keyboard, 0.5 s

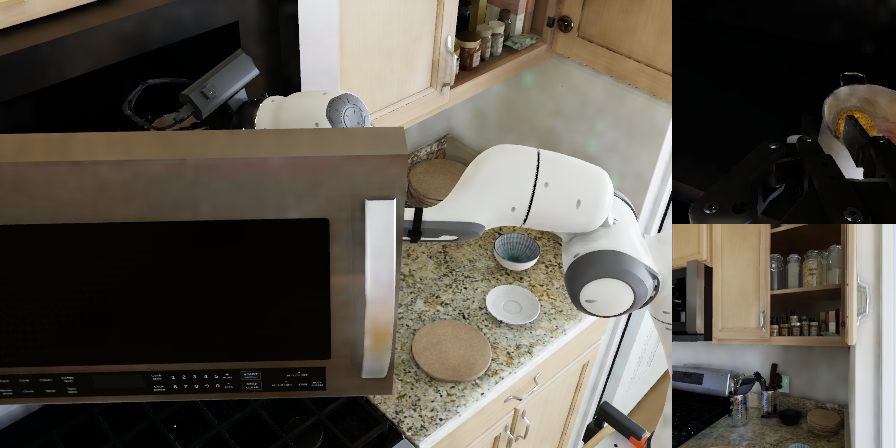R -253 670 998, -79 39 47, 51 -1 86, 28. Camera 1353, 0 65 76, 100 0 0

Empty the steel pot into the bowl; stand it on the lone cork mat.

> a10 f12 w8 x1
